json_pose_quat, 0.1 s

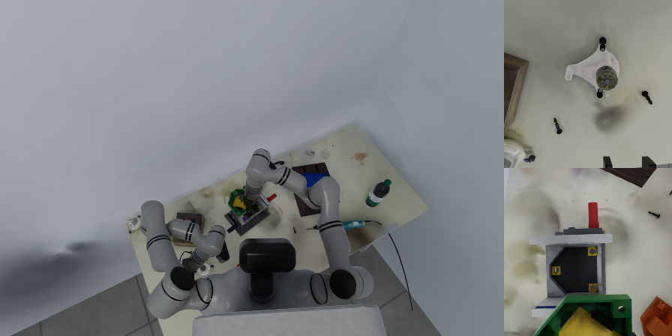R 324 24 268, 0 9 -100, -82 -57 -5, 2. L 126 282 115, -13 45 -88, -96 -28 0, 39. Camera -146 48 1287, 54 -4 -84, -4 -100 2
{"right": {"position": [0.324, 0.024, 0.268], "rotation": [0.040, -0.887, 0.460, 0.022], "gripper": 0.002}, "left": {"position": [0.126, 0.282, 0.115], "rotation": [0.147, -0.774, 0.584, 0.194], "gripper": 0.039}}

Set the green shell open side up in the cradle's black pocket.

{"right": {"position": [0.329, 0.034, 0.260], "rotation": [0.042, -0.888, 0.458, 0.020], "gripper": 0.000}, "left": {"position": [0.126, 0.281, 0.114], "rotation": [0.146, -0.775, 0.584, 0.194]}}
